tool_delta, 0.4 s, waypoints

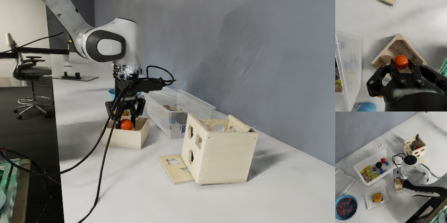R -130 304 747, -3 100 2, -80 -1 -60, 52. Camera 356, 2 31 95, 100 -5 0

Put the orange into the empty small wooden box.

R499495517501503500460
